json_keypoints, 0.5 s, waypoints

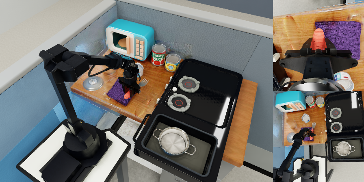R 260 -17 50, 1 -1 -100, 6 100 -1, 24. Camera -173 -325 656, 56 36 -75, 54 -84 0
{"arm": {"points": [258.9, -16.2, 169.6, 258.3, -38.7, 49.7, 261.0, 4.9, 49.5]}}

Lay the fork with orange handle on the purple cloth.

{"arm": {"points": [239.6, 34.1, 147.8, 240.2, 22.6, 27.9, 238.6, 42.5, 27.7]}}
